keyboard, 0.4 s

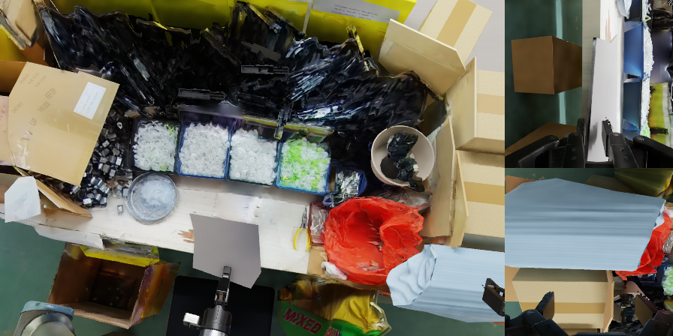R 502 883 -2, 5 89 46, -99 -1 11, 87. L -72 1289 31, 16 35 92, 6 -94 35, 21. Camera 1293, 0 97 26, 100 0 0

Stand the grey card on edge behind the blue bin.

L> d1 r1 x21
